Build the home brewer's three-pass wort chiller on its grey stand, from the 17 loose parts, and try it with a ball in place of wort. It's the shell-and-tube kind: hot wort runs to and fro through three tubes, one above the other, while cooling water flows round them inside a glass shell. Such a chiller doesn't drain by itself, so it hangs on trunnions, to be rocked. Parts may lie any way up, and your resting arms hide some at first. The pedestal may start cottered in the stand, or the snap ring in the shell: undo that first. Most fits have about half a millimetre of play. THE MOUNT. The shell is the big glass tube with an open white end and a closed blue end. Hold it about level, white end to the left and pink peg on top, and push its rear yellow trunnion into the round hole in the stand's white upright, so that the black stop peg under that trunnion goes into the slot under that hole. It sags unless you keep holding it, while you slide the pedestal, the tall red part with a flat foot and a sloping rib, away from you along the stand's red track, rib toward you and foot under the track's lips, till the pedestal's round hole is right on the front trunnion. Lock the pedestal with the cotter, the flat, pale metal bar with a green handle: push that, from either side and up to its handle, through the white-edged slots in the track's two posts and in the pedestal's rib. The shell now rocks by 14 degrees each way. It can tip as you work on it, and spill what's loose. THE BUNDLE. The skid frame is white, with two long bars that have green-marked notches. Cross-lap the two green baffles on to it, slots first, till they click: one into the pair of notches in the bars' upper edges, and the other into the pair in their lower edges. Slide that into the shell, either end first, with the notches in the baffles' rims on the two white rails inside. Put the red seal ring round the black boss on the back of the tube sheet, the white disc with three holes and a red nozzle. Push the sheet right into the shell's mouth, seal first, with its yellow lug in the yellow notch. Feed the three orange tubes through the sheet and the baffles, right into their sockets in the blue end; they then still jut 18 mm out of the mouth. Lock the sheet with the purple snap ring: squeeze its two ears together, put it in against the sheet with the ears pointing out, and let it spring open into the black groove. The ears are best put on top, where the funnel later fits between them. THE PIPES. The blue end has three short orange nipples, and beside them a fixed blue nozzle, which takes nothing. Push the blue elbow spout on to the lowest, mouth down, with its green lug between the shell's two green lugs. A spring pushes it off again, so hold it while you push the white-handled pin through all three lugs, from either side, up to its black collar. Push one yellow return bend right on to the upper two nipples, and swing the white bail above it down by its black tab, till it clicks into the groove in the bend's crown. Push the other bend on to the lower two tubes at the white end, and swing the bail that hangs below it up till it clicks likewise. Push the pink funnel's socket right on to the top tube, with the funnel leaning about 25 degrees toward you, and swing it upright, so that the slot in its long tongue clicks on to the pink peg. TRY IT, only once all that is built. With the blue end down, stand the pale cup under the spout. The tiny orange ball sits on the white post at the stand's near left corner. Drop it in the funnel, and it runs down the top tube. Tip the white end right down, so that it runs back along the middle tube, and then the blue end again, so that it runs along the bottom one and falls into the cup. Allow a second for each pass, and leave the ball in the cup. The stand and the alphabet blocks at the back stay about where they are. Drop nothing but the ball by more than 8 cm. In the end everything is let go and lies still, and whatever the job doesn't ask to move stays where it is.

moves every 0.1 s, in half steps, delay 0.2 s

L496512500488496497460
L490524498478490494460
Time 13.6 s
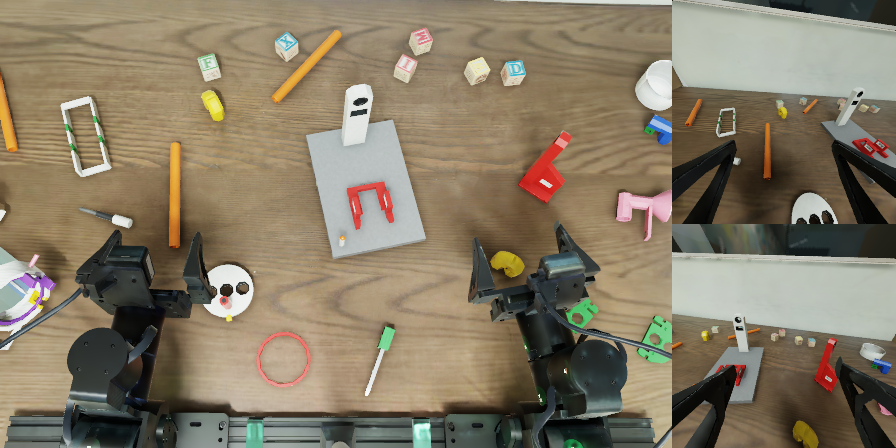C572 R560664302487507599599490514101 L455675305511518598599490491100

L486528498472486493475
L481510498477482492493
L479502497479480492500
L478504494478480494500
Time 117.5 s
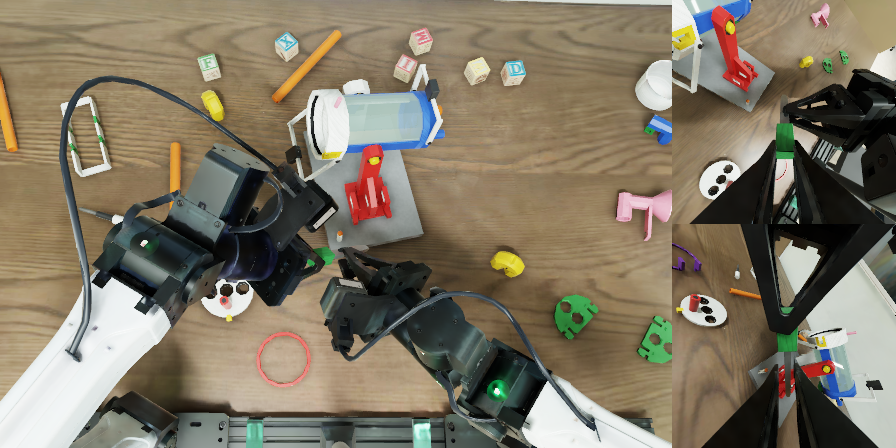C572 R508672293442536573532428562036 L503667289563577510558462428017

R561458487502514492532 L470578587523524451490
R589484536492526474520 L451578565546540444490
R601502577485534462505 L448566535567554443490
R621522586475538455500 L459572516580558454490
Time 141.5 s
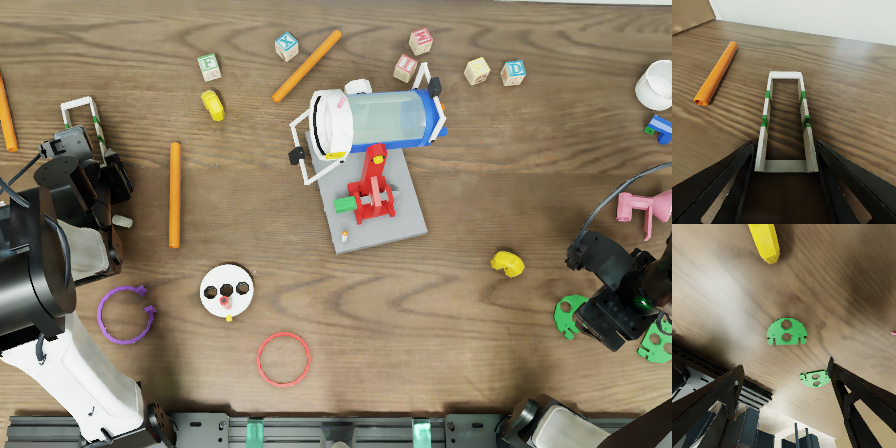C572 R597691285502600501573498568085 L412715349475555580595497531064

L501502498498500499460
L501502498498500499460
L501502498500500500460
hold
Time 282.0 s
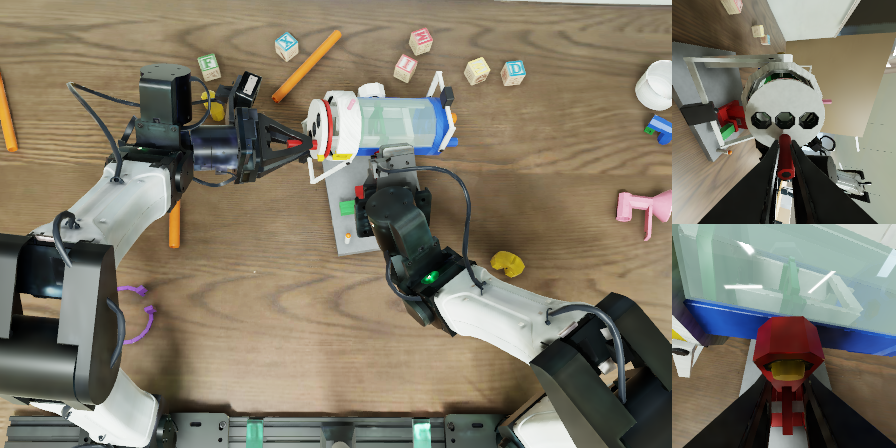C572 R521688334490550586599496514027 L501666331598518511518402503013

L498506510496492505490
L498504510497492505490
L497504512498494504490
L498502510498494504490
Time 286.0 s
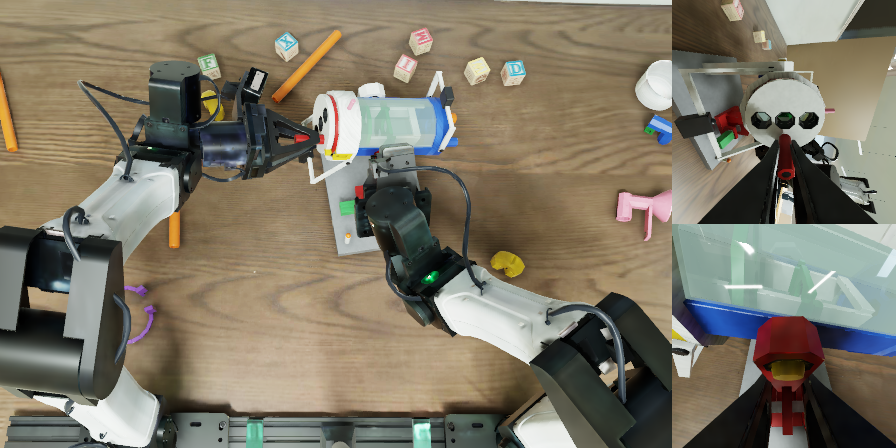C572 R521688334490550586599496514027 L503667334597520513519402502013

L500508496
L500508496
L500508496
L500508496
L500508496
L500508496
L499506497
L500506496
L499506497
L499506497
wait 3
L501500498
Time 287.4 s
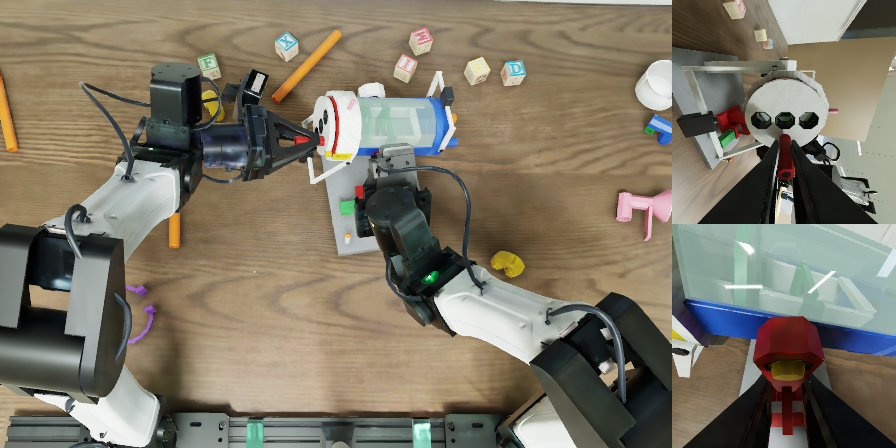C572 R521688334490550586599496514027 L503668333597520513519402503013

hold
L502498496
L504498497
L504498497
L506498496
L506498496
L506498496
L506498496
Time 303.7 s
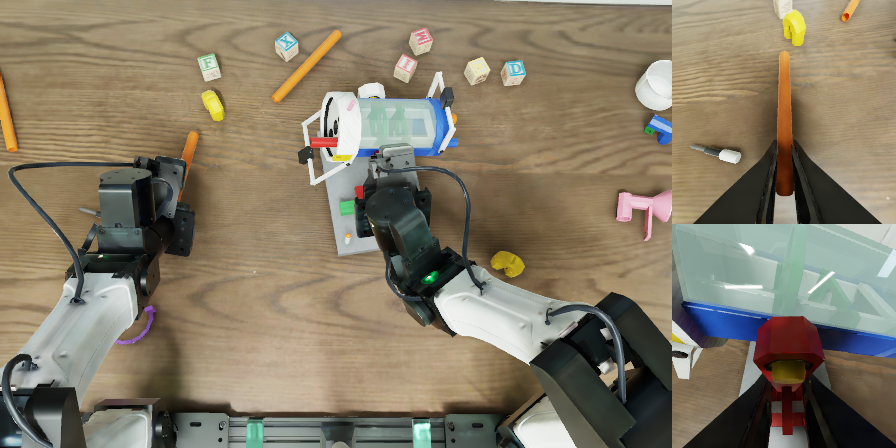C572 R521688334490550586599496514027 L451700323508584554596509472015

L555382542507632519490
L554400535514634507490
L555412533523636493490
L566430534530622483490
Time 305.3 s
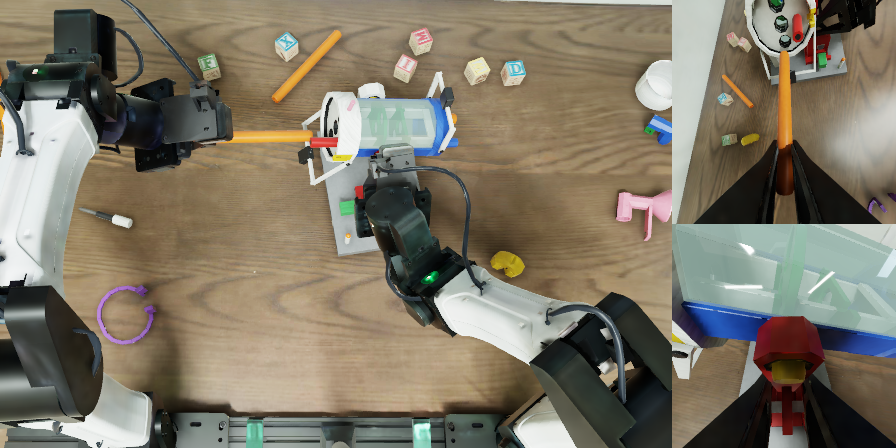C572 R521688334490550586599496514027 L464674333553582523508522403015

L502506496
L501506498
L501504498
hold
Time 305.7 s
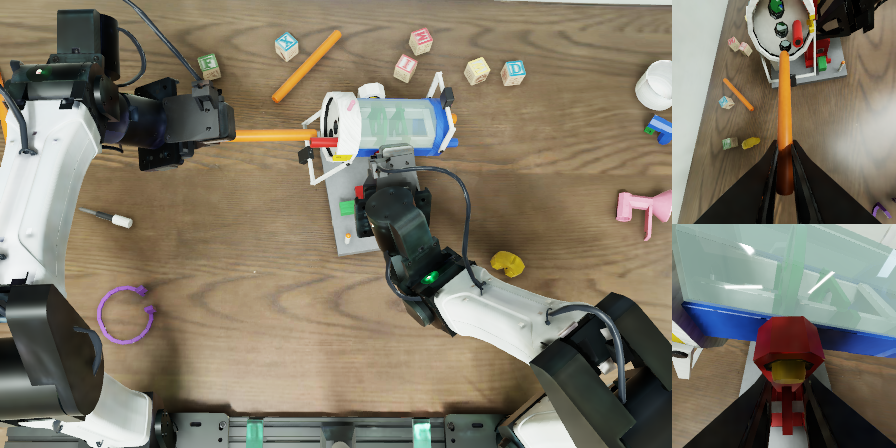C572 R521688334490550586599496514027 L465674333554581523508522403015

hold
hold
hold
L504500502
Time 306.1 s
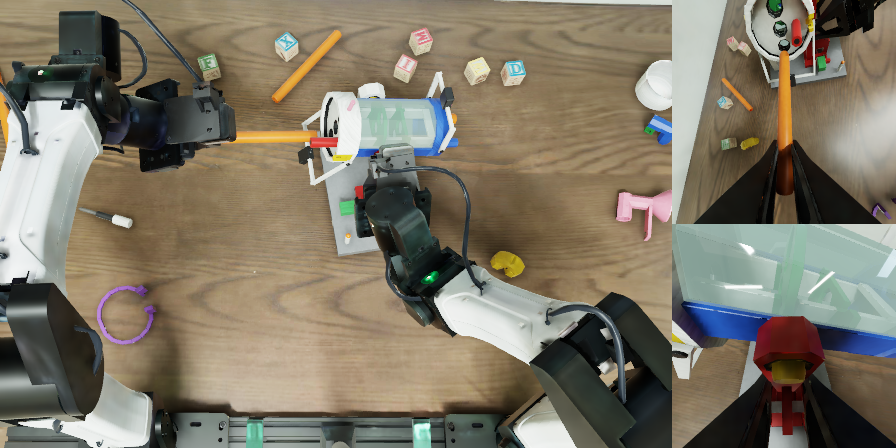C572 R521688334490550586599496514027 L465674333554581523508522403015

L510502502
L513502502
L513504502
L510504502
L508504502
L506504501
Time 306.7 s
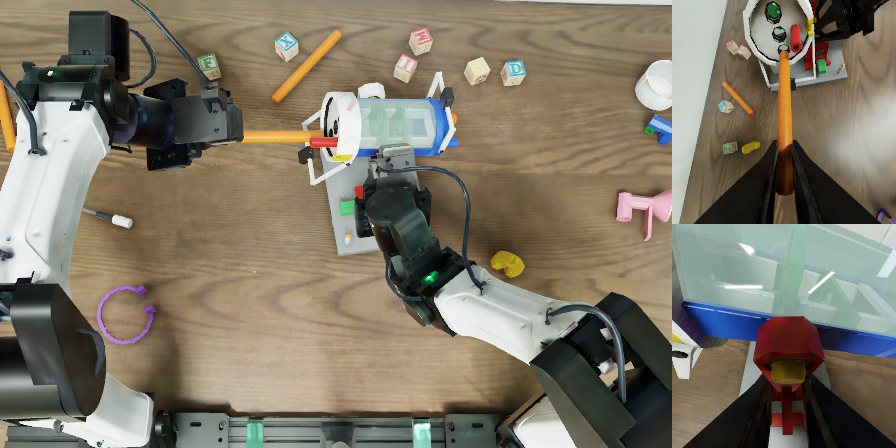C572 R521688334490550586599496514027 L468674334555581523506523403015

L504504502
L501504503
L497504501
L496504500
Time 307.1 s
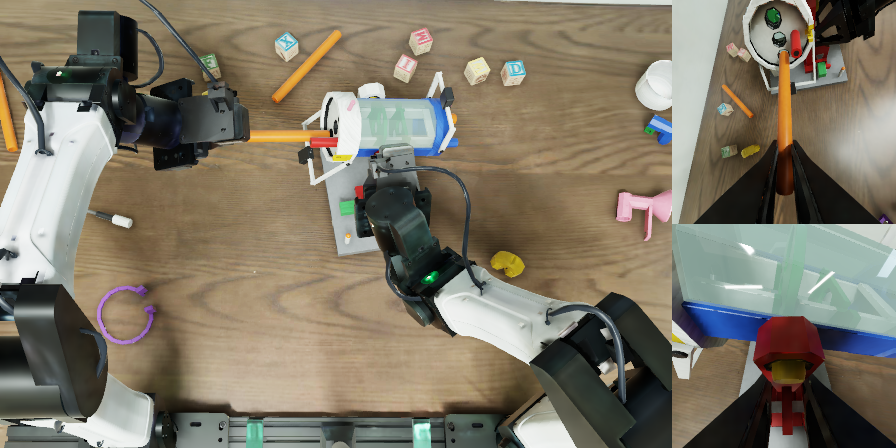C572 R521688334490550586599496514027 L469675334555580522507523403015

L496504500
L495504502
L495504502
L496502503
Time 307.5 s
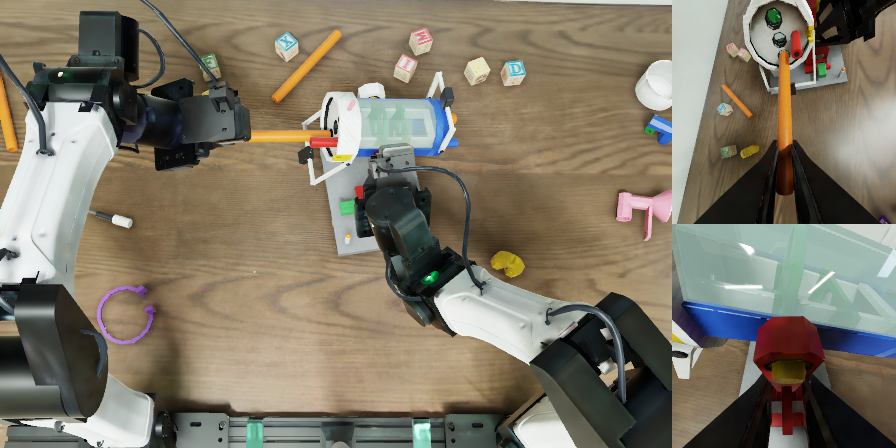C572 R521688334490550586599496514027 L469675333555581522507522403015

hold
hold
hold
hold
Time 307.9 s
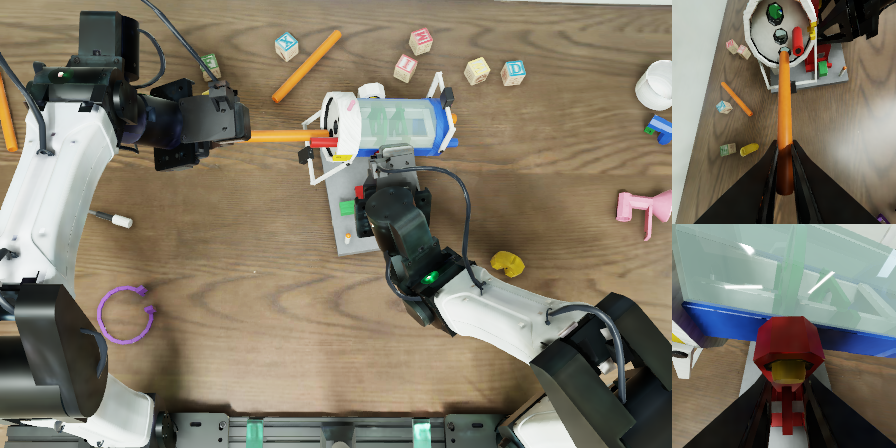C572 R521688334490550586599496514027 L469675334554581522508521403015

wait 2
L506500501
L510500502
L513502502
L511504501
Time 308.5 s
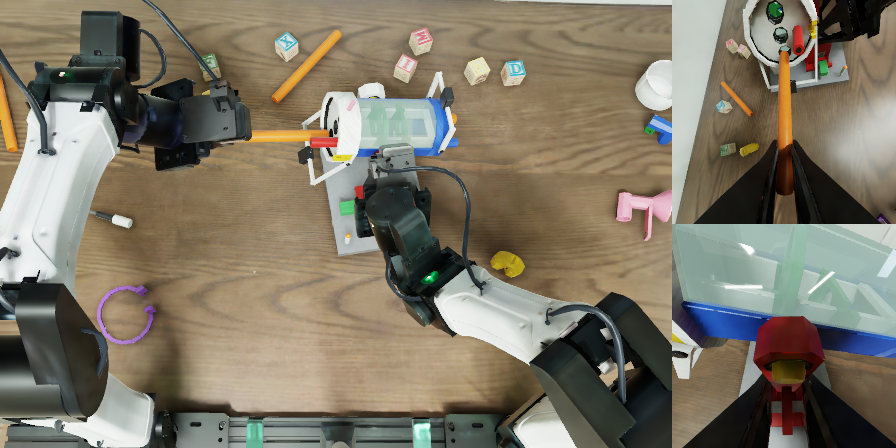C572 R521688334490550586599496514027 L470675334554581523508522403015

L511504501
L513506502
L513506502
L511506501
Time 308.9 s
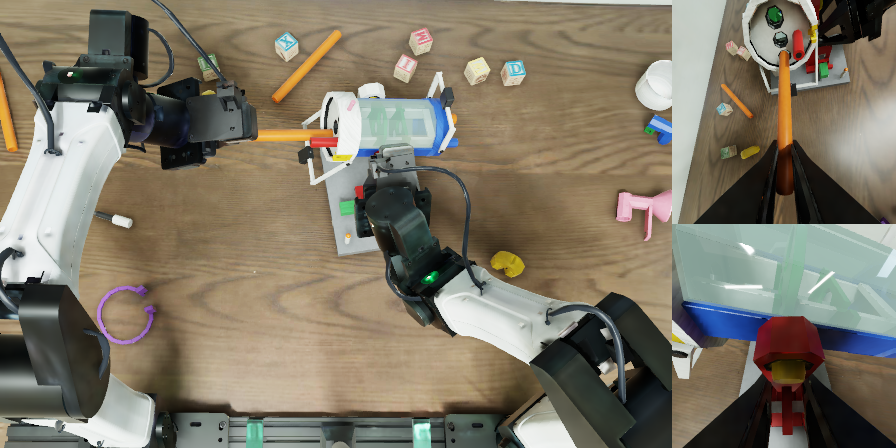C572 R521688334490550586599496514027 L472675334553581523507522403015

L504504500
L503504499
hold
hold
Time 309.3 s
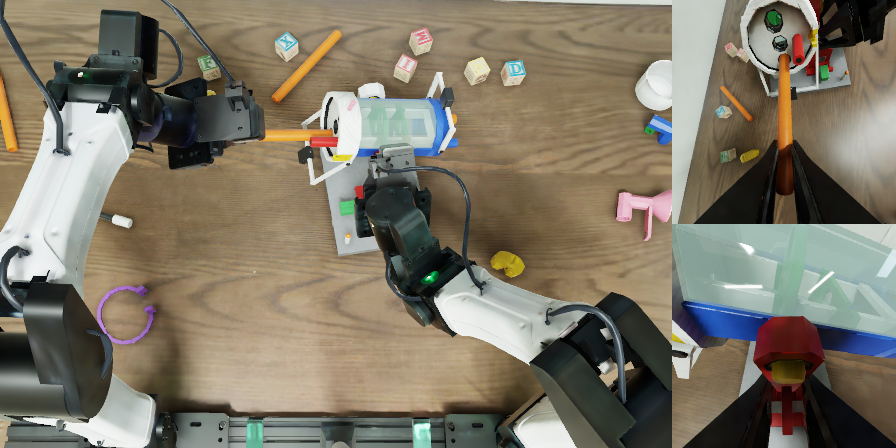C572 R521688334490550586599496514027 L473676334554581523507522403015

hold
hold
hold
hold
hold
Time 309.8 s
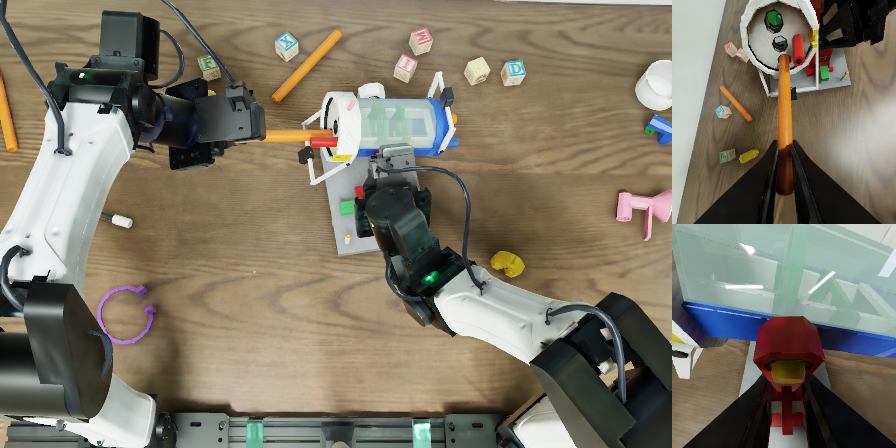C572 R521688334490550586599496514027 L473676334554581522508522403015

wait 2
L508502502
L518504504
L526506506
L529508505497500501490
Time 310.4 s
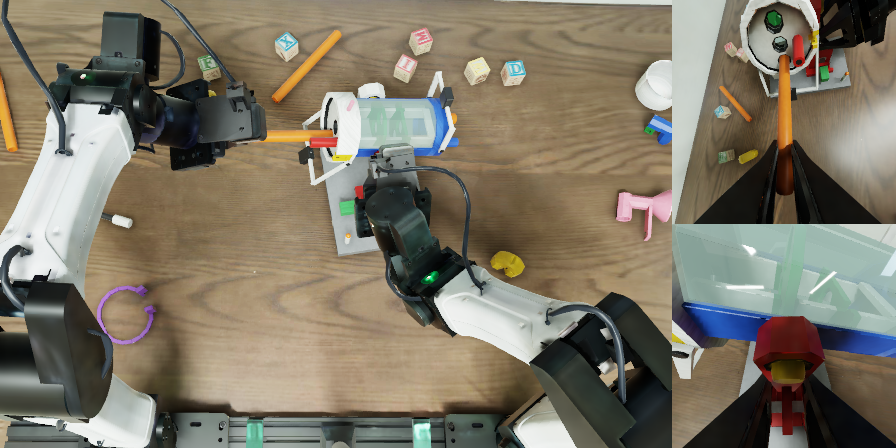C572 R521688334490550586599496514027 L474676335554581523508522403015

L529508505
L531508506
L531506506
L531508504
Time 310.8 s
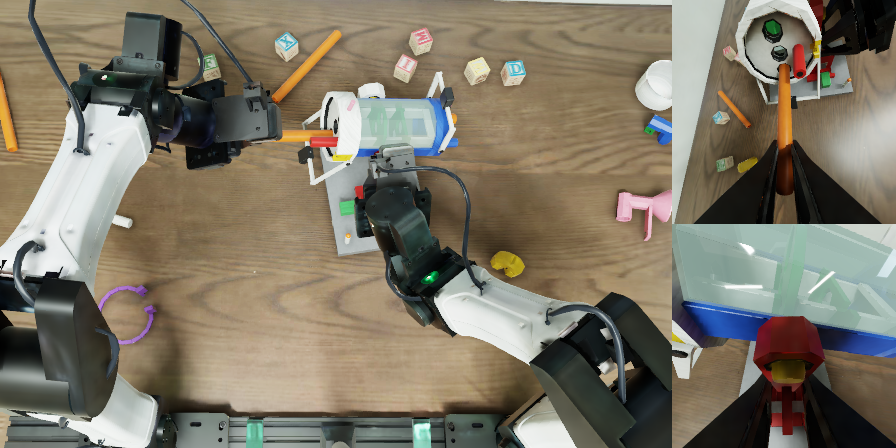C572 R521688334490550586599496514027 L479678335554581522508522403015

L527506504
L522506504
L516506503
L514504502
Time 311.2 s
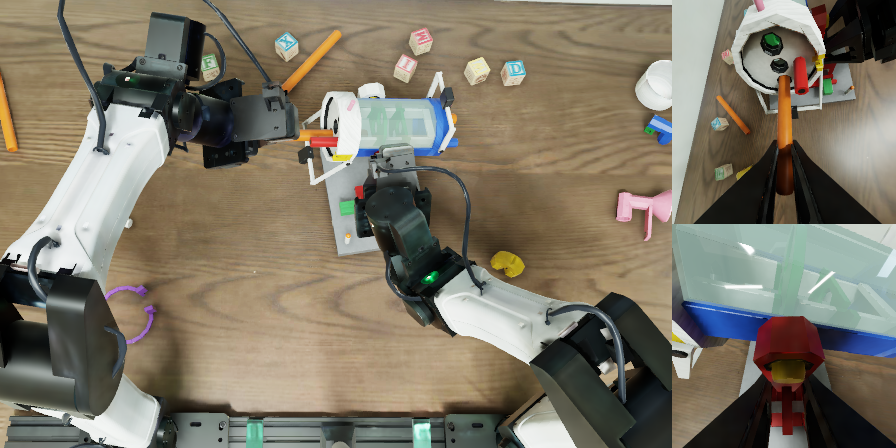C572 R521688334490550586599496514027 L484679336554581522508522403015

L508502502
L506502501
hold
hold
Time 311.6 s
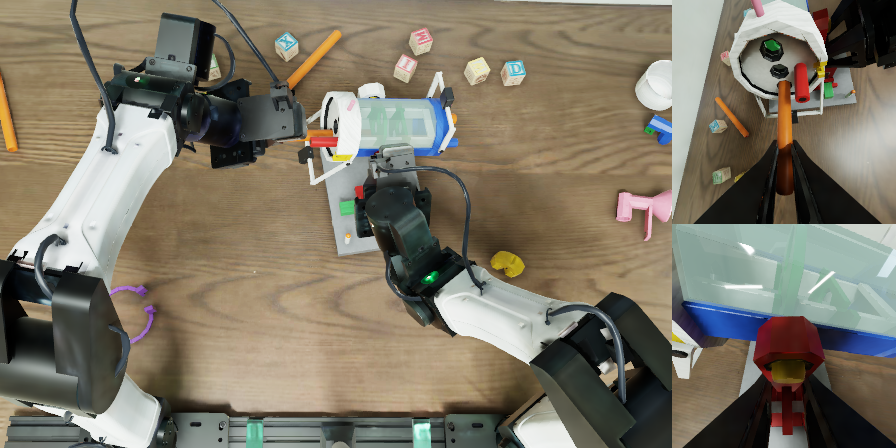C572 R521688334490550586599496514027 L485679336554581522508521403015

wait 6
L509490509504502500490
L518484518506502501490
L525484518506500501490
L525486516
L521496508503498499490
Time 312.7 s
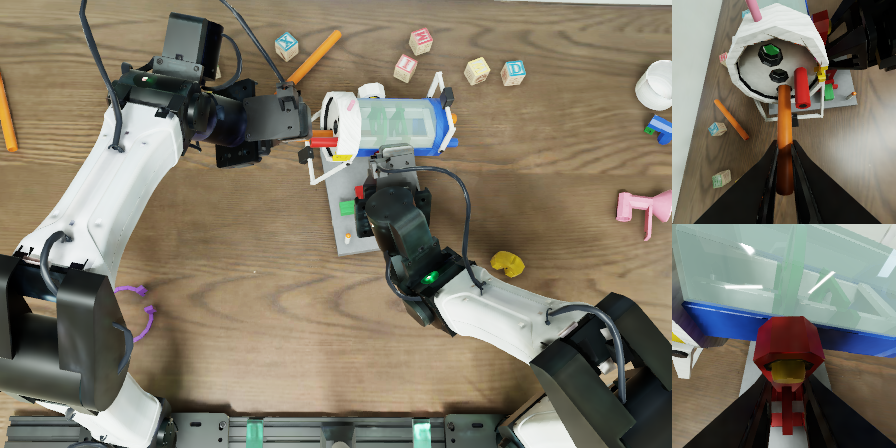C572 R521688334490550586599496514027 L488680337553582521506521403015

L519506502498498499490
L517506501
L517504501
L513504502
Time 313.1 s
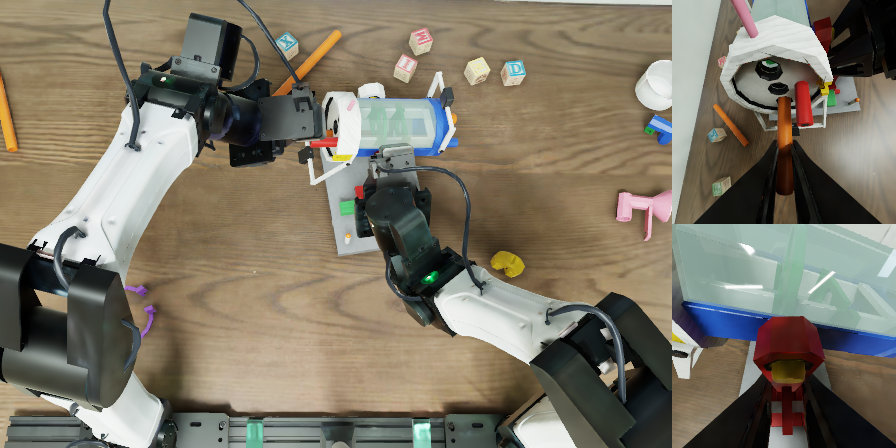C572 R521688334490550586599496514027 L492681337553582522506522403015

L510502502
L506502501
hold
hold
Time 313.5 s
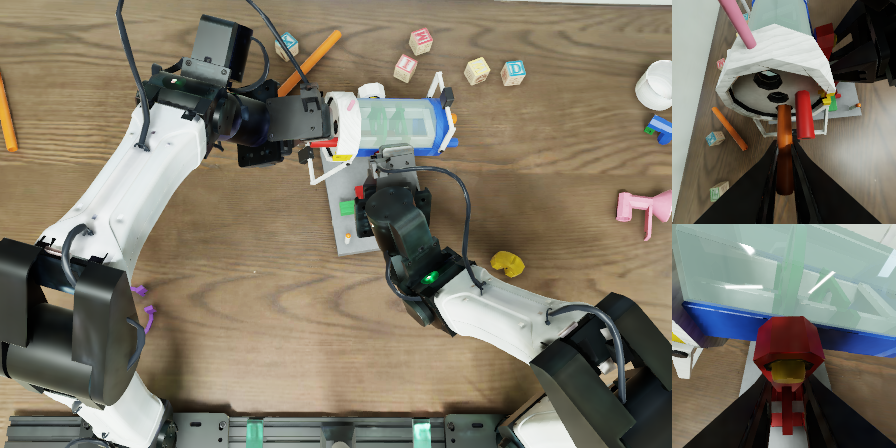C572 R521688334490550586599496514027 L494681338554582522507521403015

hold
hold
L496496494501502498515
L491490487503504495515
L480488486511510490513
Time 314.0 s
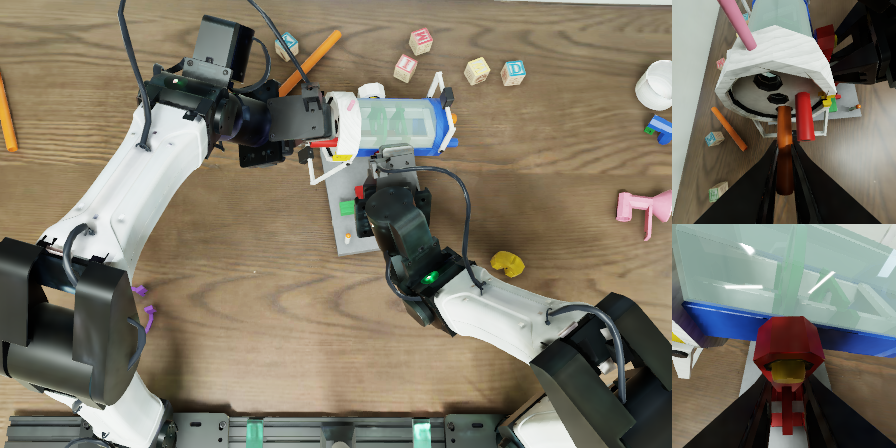C572 R521688334490550586599496514027 L494681338554582522507521403017

L471482486520516485500
L472468489531520481500
L479458488536524480500
L489458486537528478500
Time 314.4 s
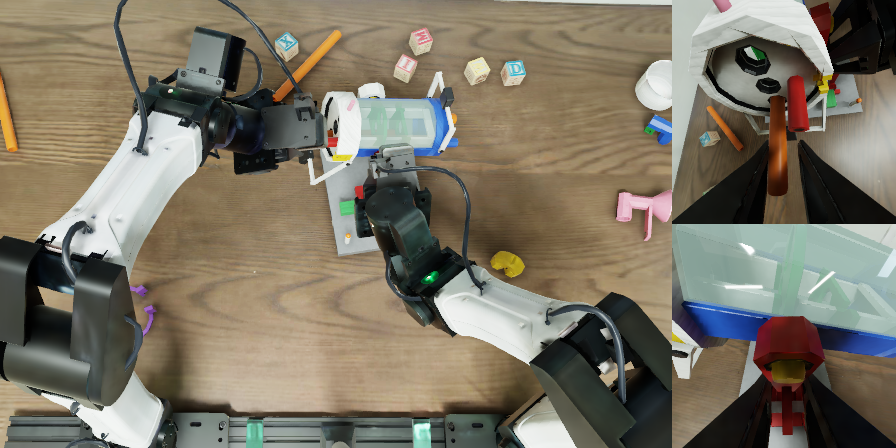C572 R521688334490550586599496514027 L490685337557579524505525403029

L493464483535528477500
L493466483535528477500
L493464481535528477500
L493472483533528478500
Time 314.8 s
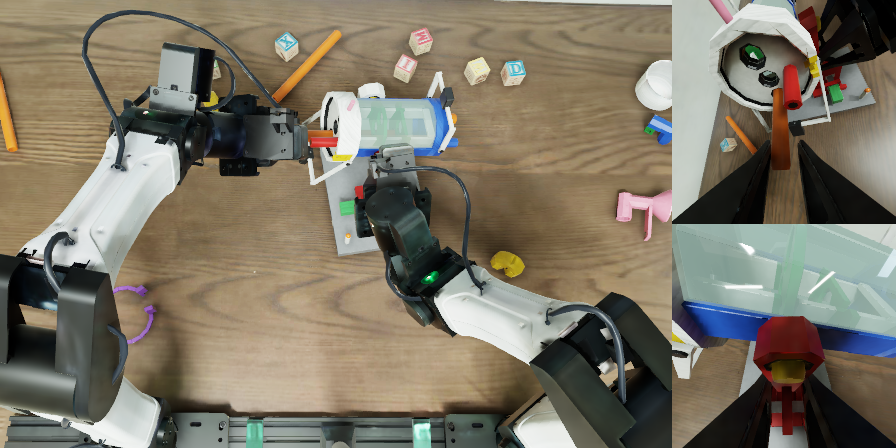C572 R521688334490550586599496514027 L489685338567568530497542409029

L491484482530528479500
L493484483525524481500
L495484482521520483500
L497486483516516485500
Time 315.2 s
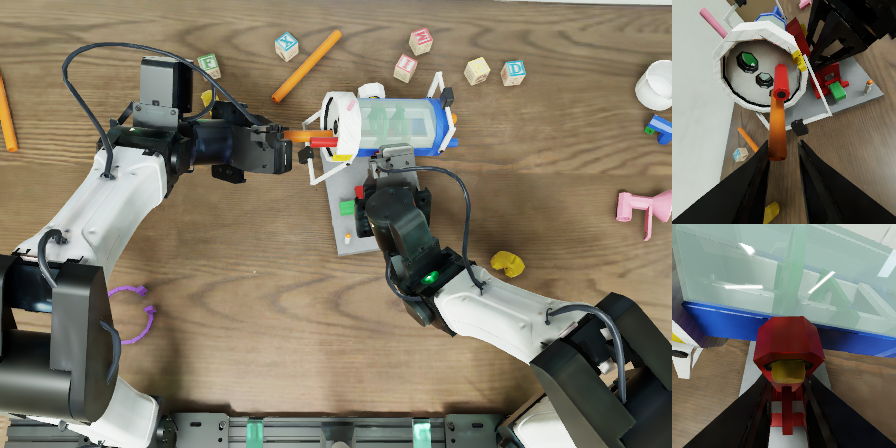C572 R521688334490550586599496514027 L487685339574559531493553416029

L496488485513514486500
L502488481513516486500
L508488479512518488500
L502484492511512490500
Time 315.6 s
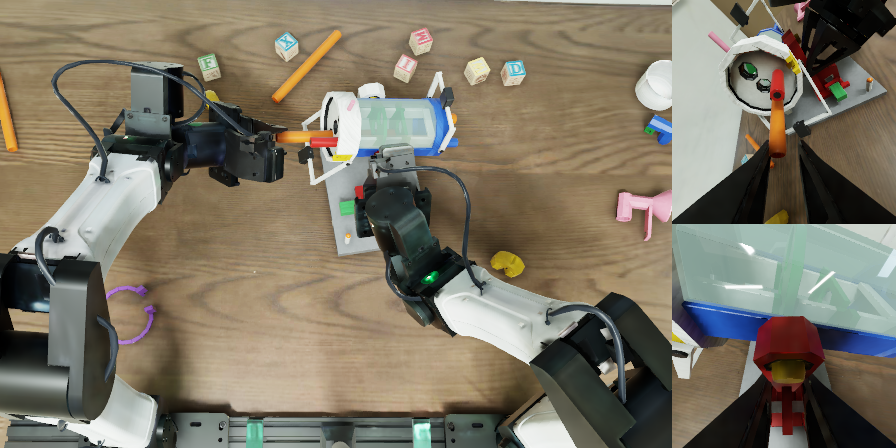C572 R521688334490550586599496514027 L488684339579553532491560421029

L496480505512506493500
L493484506510504494500
L493488501505504494500
L494490499504504495500
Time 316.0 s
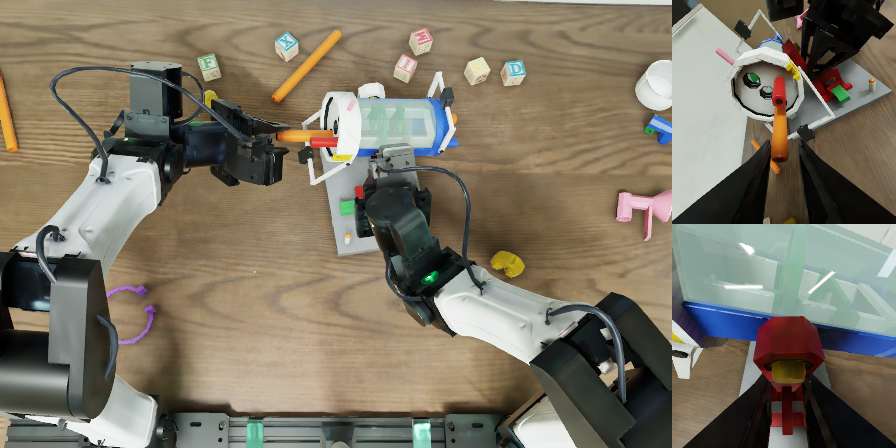C572 R521688334490550586599496514027 L489682340581550532490564424029

L494488499504504495500
L494486499504504495500
L494486499504504495500
L496486498504502495500
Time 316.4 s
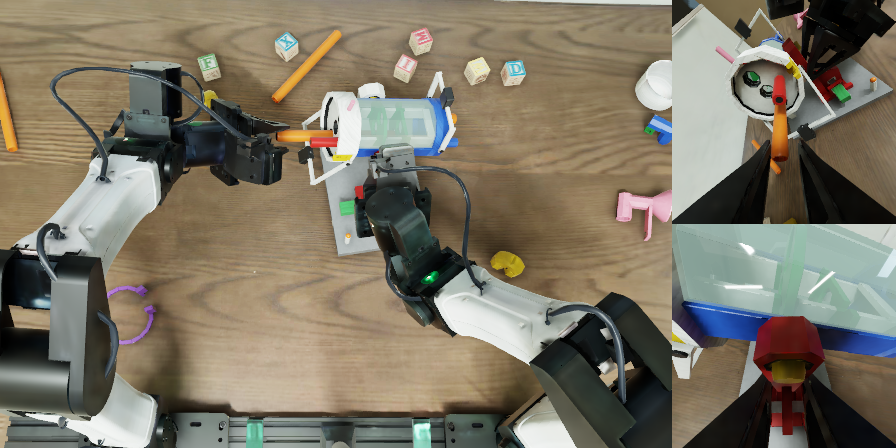C572 R521688334490550586599496514027 L488683340581550531490564424029

L498488499
L498492499
L498494499
L500494500
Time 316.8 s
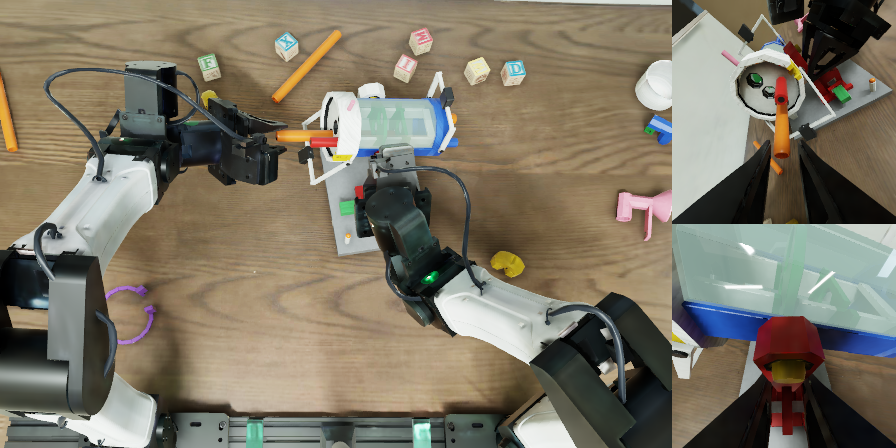C572 R521688334490550586599496514027 L488682340582548531491565424029

L500494500
L500496500
L500496500
hold
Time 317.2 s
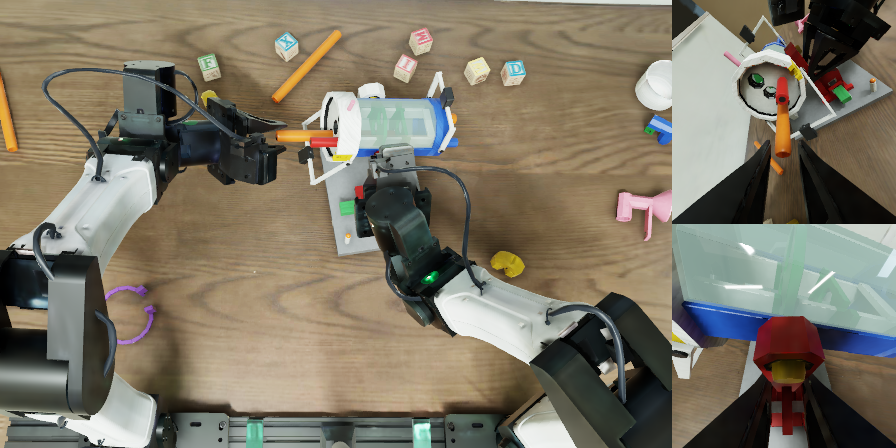C572 R521688334490550586599496514027 L488681340582547531491566425029

hold
hold
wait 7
L501502498500500500470
L500502500500500500470
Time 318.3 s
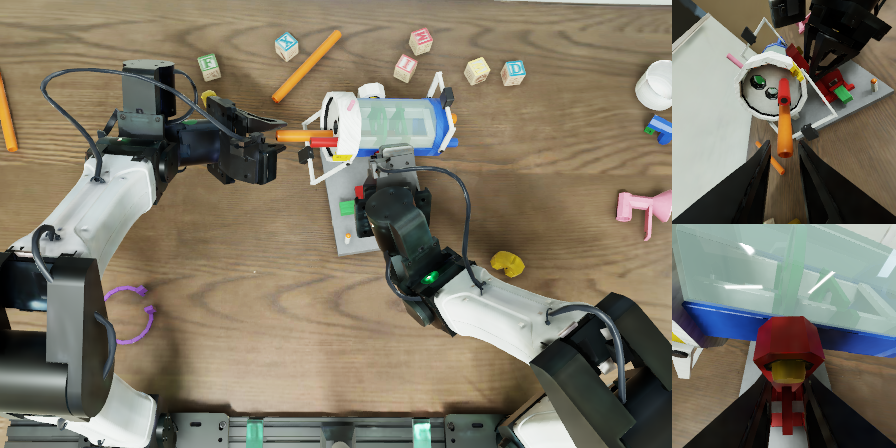C572 R521688334490550586599496514027 L488681340582547532491566425022

L499502497500500500485
L499502497499500502485
L499502497499500502485
hold
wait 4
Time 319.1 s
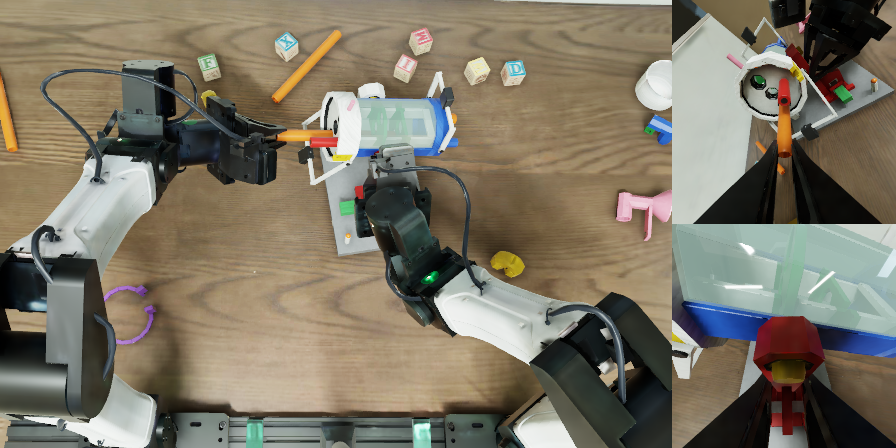C572 R521688334490550586599496514027 L488681340582547532491566425015

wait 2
L513494500500496500490
L524486500501492503490
L528502502496492503490
L531518506493494501490
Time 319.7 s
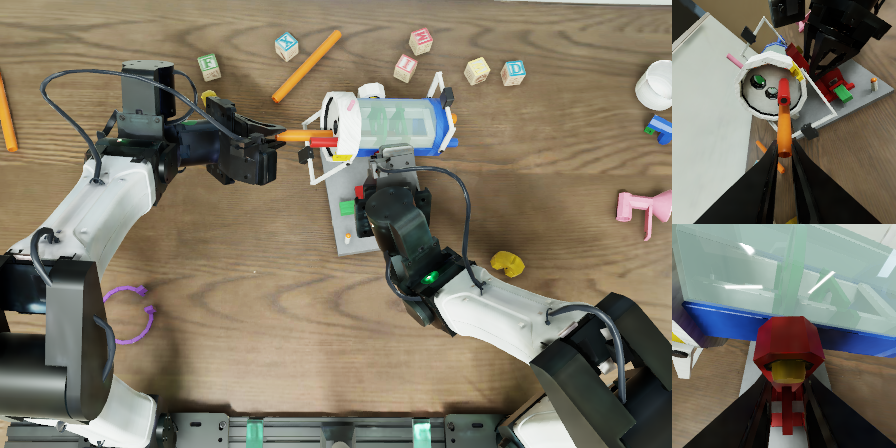C572 R521688334490550586599496514027 L488681340581548533491567426015

L536520508494498499490
L539520507494498499490
L539520507492498498490
L537518506493498497490
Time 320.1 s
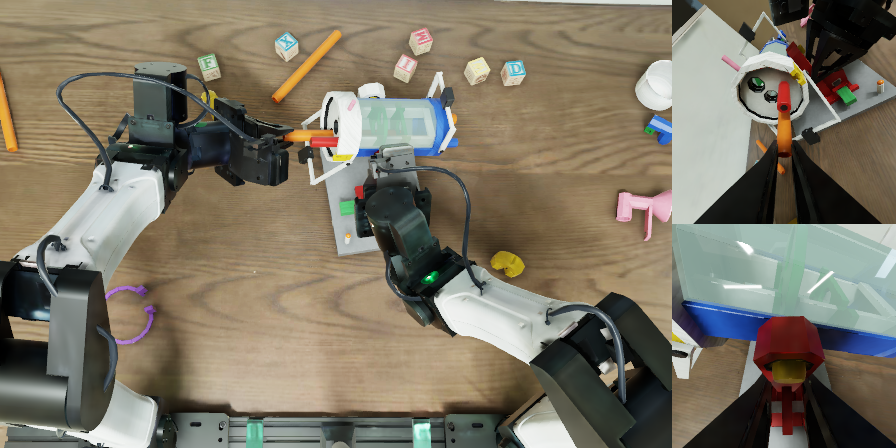C572 R521688334490550586599496514027 L491681340579550535491567426015

L532514507492500494490
L526510506493502492490
L522508504496504494490
L522508504500506496490
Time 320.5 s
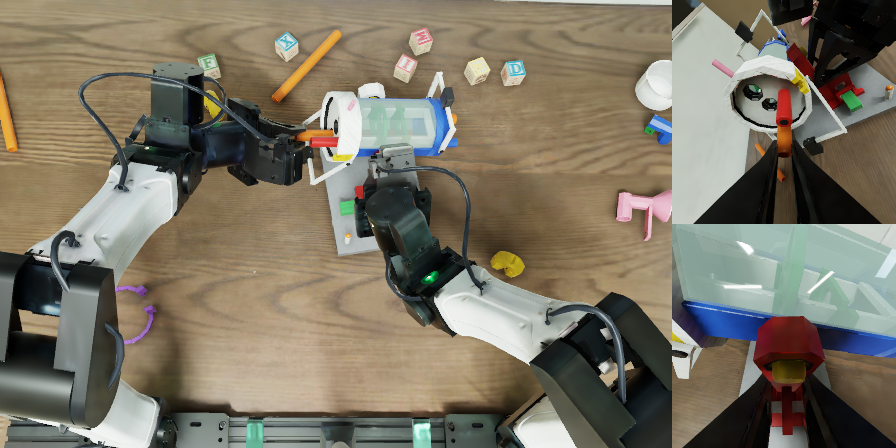C572 R521688334490550586599496514027 L495682341579550535492566425015

L521508503500506496490
L518508504498504495490
L516506503498504495490
L514506502498504495490
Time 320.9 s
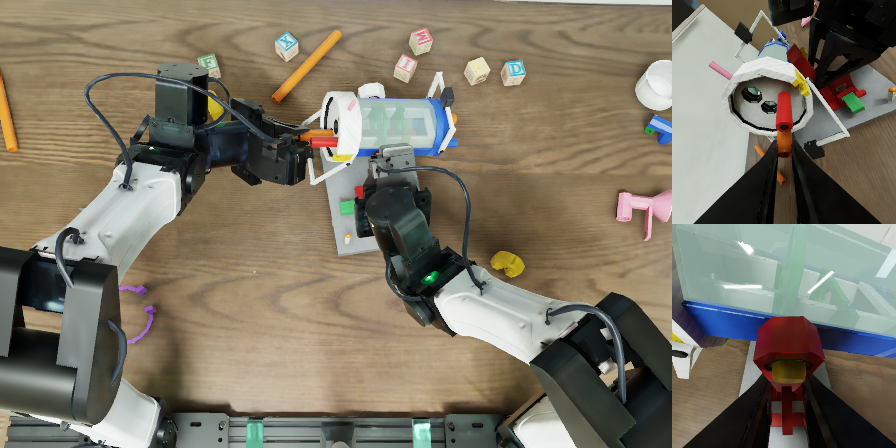C572 R521688334490550586599496514027 L496683341580549535491567426015

L514506502497504496490
L514506502497504496490
L511504501
L506502501
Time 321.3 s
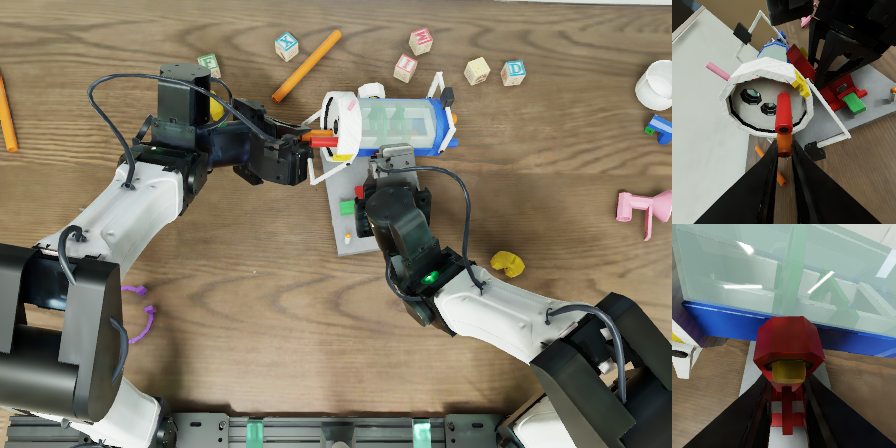C572 R521688334490550586599496514027 L497683341580549534491567426015

L504500500
hold
hold
hold
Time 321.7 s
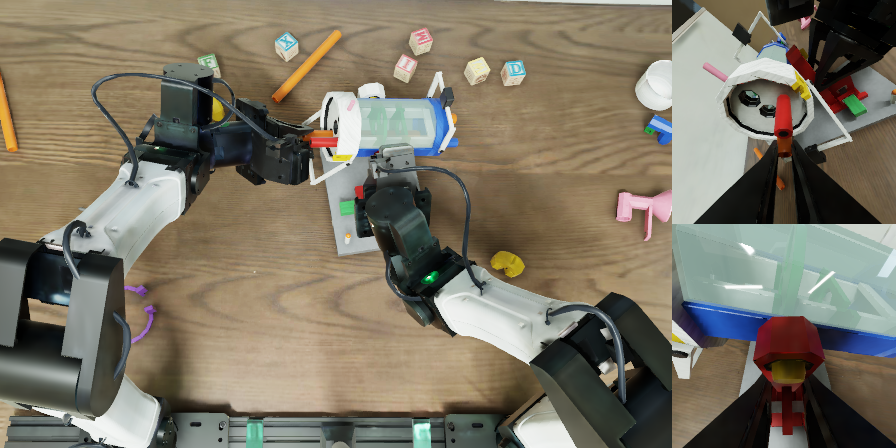C572 R521688334490550586599496514027 L497684341581548534491566426015

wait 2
L507500499
L513500500
L517502501
L517502501
L517502501
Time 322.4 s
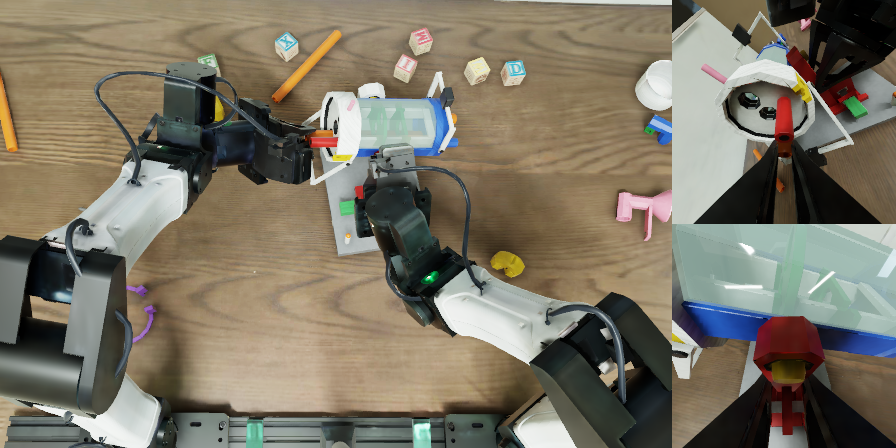C572 R521688334490550586599496514027 L498684341581548533491566425015

L517502501
L513502500
L509500500
L507500499
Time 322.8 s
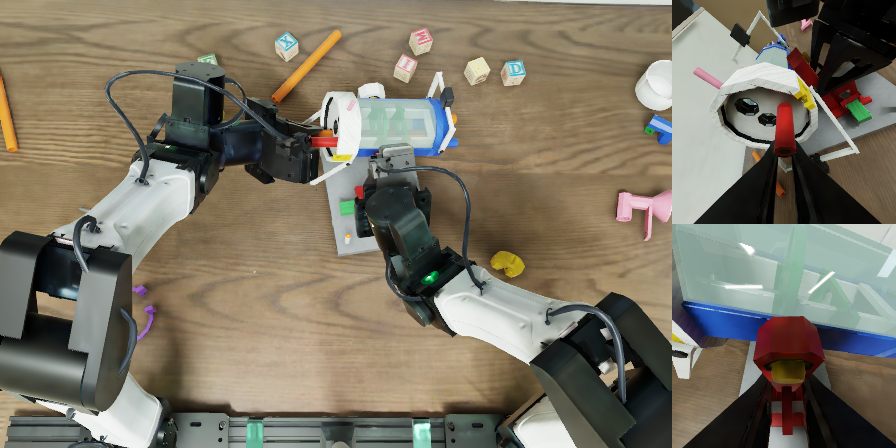C572 R521688334490550586599496514027 L500684342581548533491566425015

L507500499
L507500499
L507500499
L506500501
L504500500
L504502500
L504502500
L504502500
L504502500
L505502498
L504500500500500500514
L504502500500500500512
L504502497500500500510
L484504506
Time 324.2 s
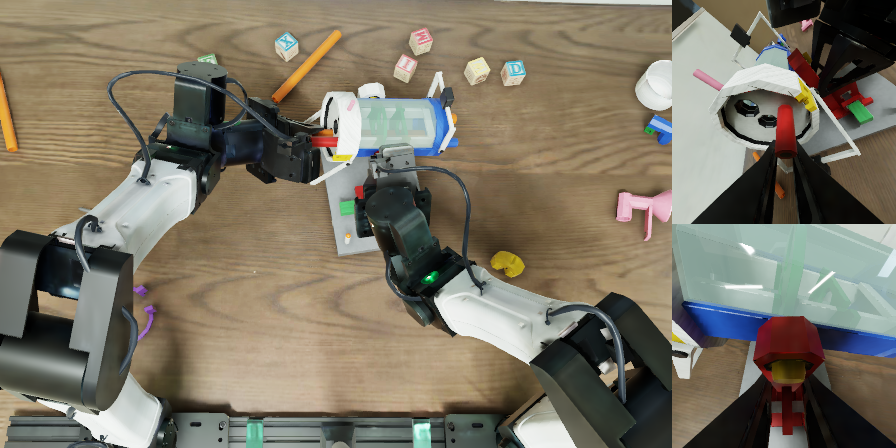C572 R521688334490550586599496514027 L503684341582548532490566426026

L480502508499494502500
L484502506
L487502505
L488502503
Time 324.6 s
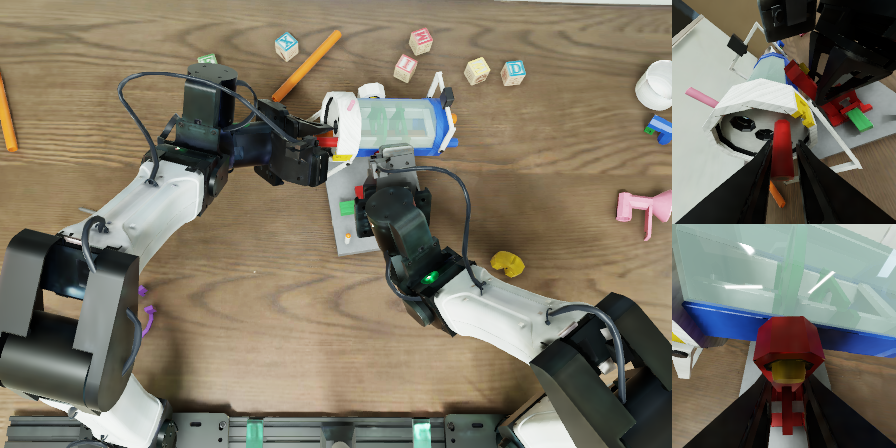C572 R521688334490550586599496514027 L503684341582548531490566426026

L493502501
L496502500
L496502498
hold
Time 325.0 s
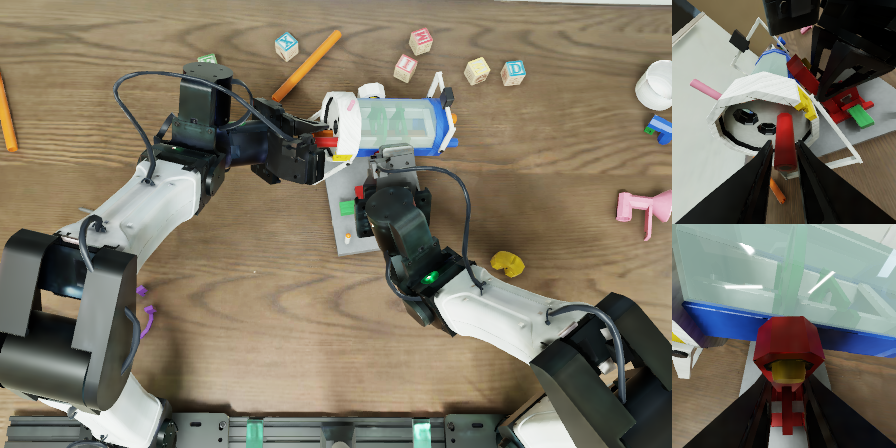C572 R520688334490550586599496514027 L502684341582548532491566426026

L487488494503502499500
L477476489505504498500
L475470488508506497500
L483464485511508496500
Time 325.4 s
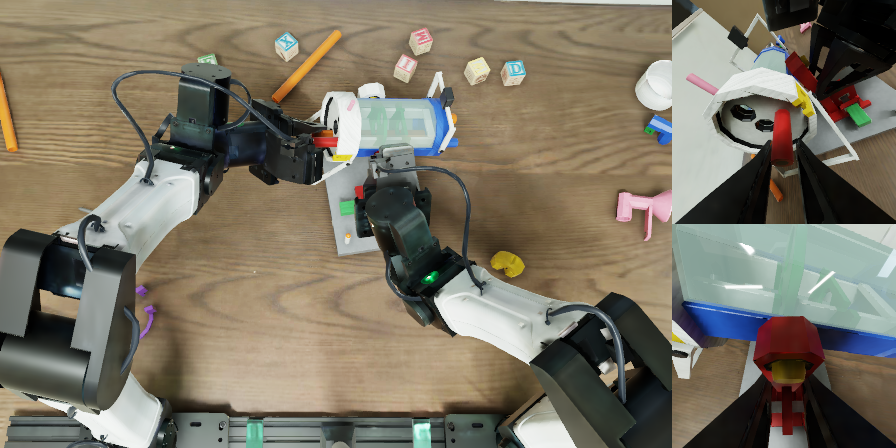C572 R520688334490550586599496514027 L500685341581549532492564423026

L489466481509508495500
L492470480509508495500
L490472480509508495500
L490476480506508496500
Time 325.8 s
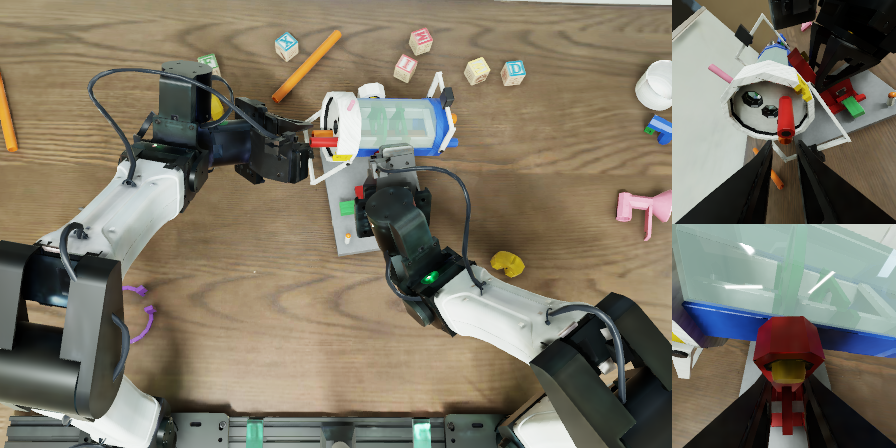C572 R520688334490550586599496514027 L496682341581548533492565425026

L488474483506508496500
L488470488508506497500
L487472498504498500500
L488476507499490502500
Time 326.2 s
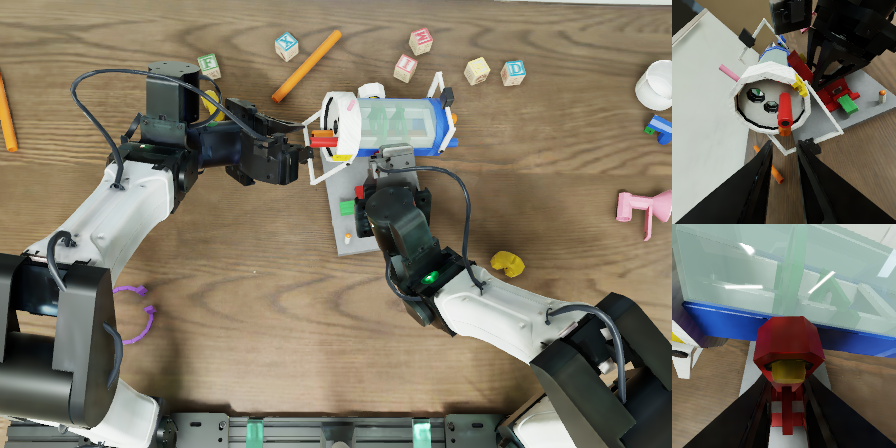C572 R520688334490550586599496514027 L493681339581549533492564424026

L498488510494490504500
L505498513491490505500
L501492525488484506500
L496490536488478507500
